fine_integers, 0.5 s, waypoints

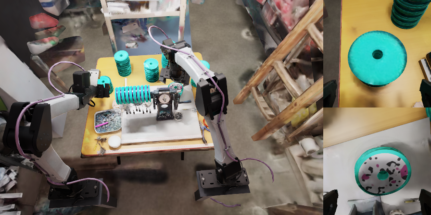R 454 -147 107, 10 -2 -99, -26 -97 0, 90. L 467 232 97, 74 -13 -66, -17 -99 0, 90. Camera -129 -49 878, 50 -3 -87, -7 -100 -1
45362,-14650,10658,30999,-4100,1592,8960,46669,23160,9716,27905,-2305,12560,8960

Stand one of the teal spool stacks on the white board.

47400,-16058,5257,30941,-3730,1228,8960,50074,22770,6949,27893,-2312,12582,8960
